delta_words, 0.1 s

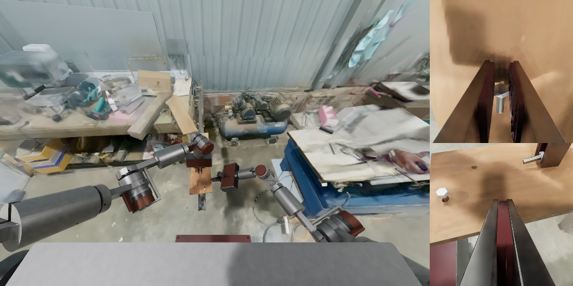R 1 804 420, -79 59 14, 17 0 98, 0. L -86 820 490, -1 100 -2, 100 1 4, 9. Base. Camera 1640, 1 75 67, 100 -1 0

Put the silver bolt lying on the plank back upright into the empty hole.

R right 0 tipaway 0 L right 2 up 8 away 1 tipaway 3 close 9 B500500500
